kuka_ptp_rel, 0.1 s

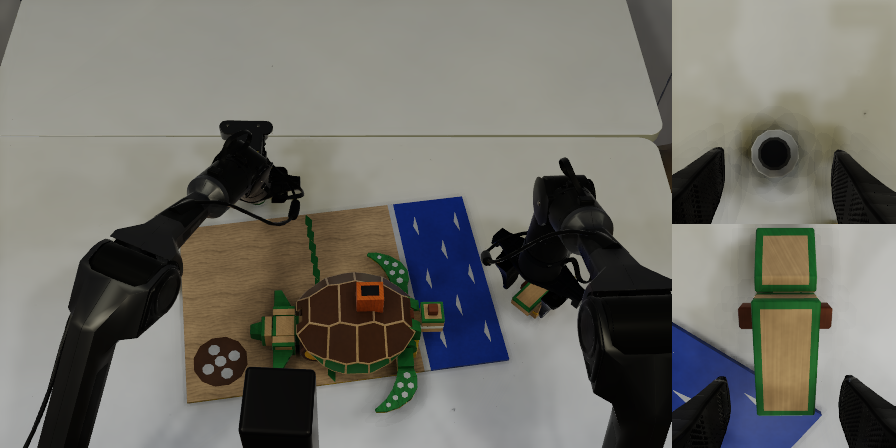R joints 5 113 -78 0 61 48, 368 -271 75, 0 0 -100, -69 -73 0, 54. L joints -22 138 -113 20 42 -37, 557 140 39, 50 3 -87, 6 -100 -1, 54. Camera -239 -34 1082, 58 3 -82, 6 -100 0

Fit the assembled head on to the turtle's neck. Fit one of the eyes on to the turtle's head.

R: PTP_REL {A1 -0.01, A2 0.29, A3 0.35, A4 0.00, A5 -0.63, A6 -0.01}
R: GRIP(55.7)
L: PTP_REL {A1 0.10, A2 0.56, A3 -0.49, A4 -0.05, A5 -0.08, A6 0.11}
L: GRIP(55.0)
